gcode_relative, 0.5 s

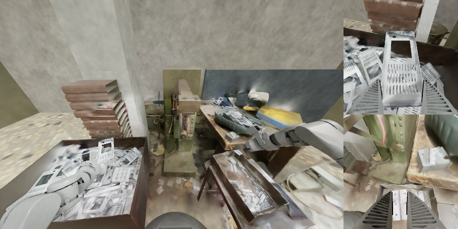R 517 -430 853, 51 22 -83, 29 -95 -7, 32. L 437 448 829, 73 26 -63, 36 -93 3, 95. Base. Camera 42 24 1405, 86 -1 -50, -1 -100 0

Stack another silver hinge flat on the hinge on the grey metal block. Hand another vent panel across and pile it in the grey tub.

T1 G91 G1 X105.1 Y-38.4 Z32.5 A-2.1 B-0.2 C-14.6 S19.6
T2 G91 G1 X10.5 Y-102.1 Z22.1 A10.2 B4.0 C-23.5 S77.3
